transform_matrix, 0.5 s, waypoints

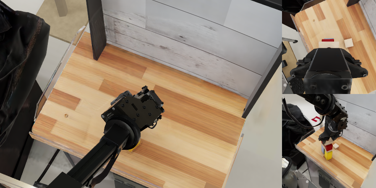R 242 7 126, 15 32 -94, 90 -43 0, 43. Camera 2 -121 908, 35 14 -93, 37 -93 0
matrix: 0.402 0.904 0.146 0.242 0.847 -0.427 0.316 0.007 0.348 -0.003 -0.937 0.126; gripper: 0.043

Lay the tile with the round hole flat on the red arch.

matrix: 0.406 0.903 0.140 0.242 0.844 -0.429 0.322 0.007 0.351 -0.013 -0.936 0.124; gripper: 0.000
